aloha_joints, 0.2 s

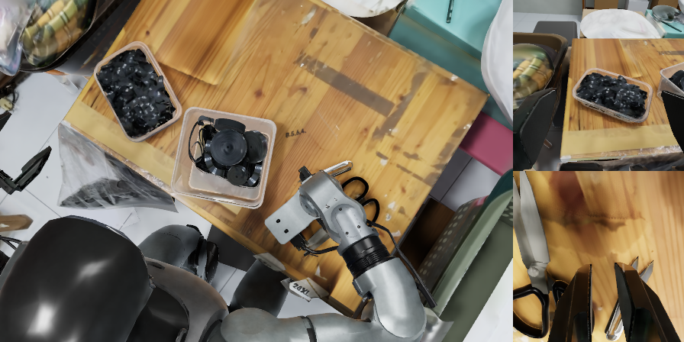R joints -48 -66 55 -15 -23 -12 74, 196 -164 35, -9 4 -99, 57 82 -1, 15. L joints 11 18 79 -40 -24 49 -83, 154 284 196, 90 -35 -25, -36 -93 4, 82. Camera 186 -147 905, 4 11 -99, 31 -95 -9
[0.200, 0.317, 1.373, -0.698, -0.415, 0.853, -1.450, 1.00, -0.842, -1.149, 0.965, -0.261, -0.400, -0.206, 1.290, 0.19]

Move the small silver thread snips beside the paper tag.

[0.200, 0.317, 1.373, -0.698, -0.415, 0.853, -1.450, 1.00, -0.987, -1.017, 0.952, 0.246, -0.204, -0.419, 1.320, 0.44]
